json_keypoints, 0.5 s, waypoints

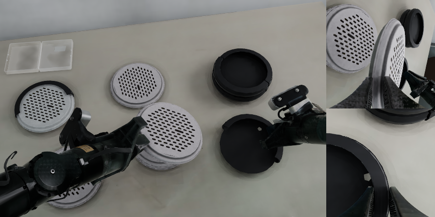R 292 -348 51, 48 16 -86, 30 -95 -1, 19. L 253 -21 168, 44 -61 -66, 26 -62 74, 14. Camera 7 -28 709, 50 -8 -86, -16 -99 0
{"right": {"points": [234.2, -366.8, 154.5, 285.9, -329.1, 51.2, 297.7, -366.2, 50.9]}, "left": {"points": [199.6, 51.6, 247.1, 257.1, -32.0, 180.8, 248.2, -10.9, 155.3]}}

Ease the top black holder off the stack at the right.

{"right": {"points": [226.2, -364.5, 132.0, 279.0, -335.4, 27.8, 284.9, -354.5, 27.4]}, "left": {"points": [147.7, 6.4, 237.2, 209.5, -74.8, 173.3, 202.7, -64.9, 157.3]}}
